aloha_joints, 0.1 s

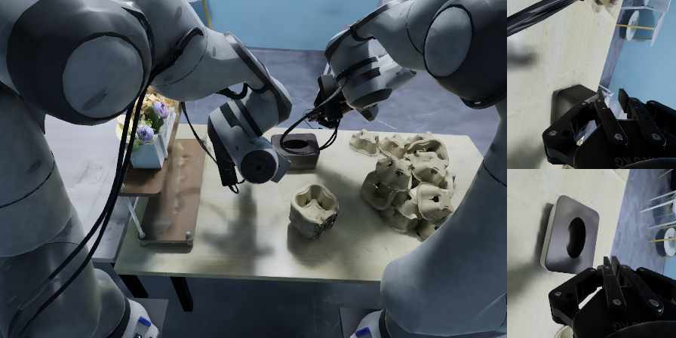R joints 8 14 1 -127 70 153 16, 614 -165 164, 37 49 -79, 81 25 53, 8. L joints -58 9 20 -140 113 147 -67, 492 17 153, 82 4 -58, 55 24 80, 29. Camera -182 14 780, 67 0 -74, 4 -100 3
[-1.013, 0.156, 0.355, -2.447, 1.974, 2.574, -1.176, 0.33, 0.145, 0.250, 0.014, -2.212, 1.216, 2.673, 0.284, 0.09]

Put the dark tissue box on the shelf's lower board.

[-0.927, 0.317, 0.361, -2.264, 2.274, 2.763, -1.320, 0.33, 0.131, 0.275, 0.005, -2.271, 1.300, 2.767, 0.263, 0.02]
